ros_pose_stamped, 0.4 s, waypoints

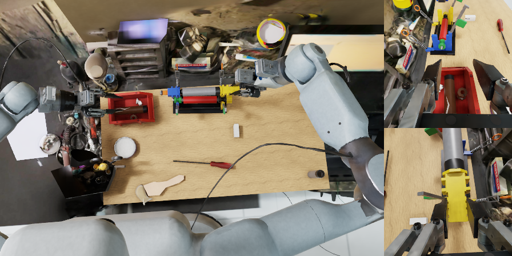R 435 -312 349, 3 53 -85, 100 -5 1, 23. L 421 57 326, -1 -88 -47, -100 1 -1, 41. Camera 145 -157 1460, 16 -1 -99, -7 -100 0
right_pose: {position: {x: 0.4350, y: -0.3120, z: 0.3486}, orientation: {x: -0.696, y: -0.664, z: -0.200, w: 0.187}}
right_gripper: {position: 0.0230}
left_pose: {position: {x: 0.4206, y: 0.0566, z: 0.3260}, orientation: {x: 0.601, y: -0.611, z: 0.365, w: 0.363}}
left_gripper: {position: 0.0409}

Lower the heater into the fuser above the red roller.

right_pose: {position: {x: 0.4413, y: -0.3153, z: 0.2719}, orientation: {x: -0.700, y: -0.659, z: -0.202, w: 0.189}}
right_gripper: {position: 0.0000}
left_pose: {position: {x: 0.4214, y: 0.0607, z: 0.3248}, orientation: {x: 0.601, y: -0.610, z: 0.366, w: 0.364}}
left_gripper: {position: 0.0408}
